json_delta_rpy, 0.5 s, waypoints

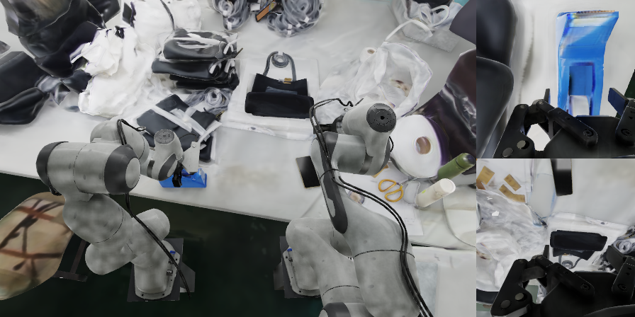R 351 -358 406, 47 0 -88, 0 100 0, 87. L 352 228 47, 0 1 -100, -100 4 0, 88. Camera -186 -25 1231, 47 -1 -88, -2 -100 0

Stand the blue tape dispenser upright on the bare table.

{"left": {"position": {"x": 0.9, "y": -0.7, "z": -5.2}, "rotation": {"roll": -0.6, "pitch": 0.5, "yaw": 0.7}, "grip": 0.40}}
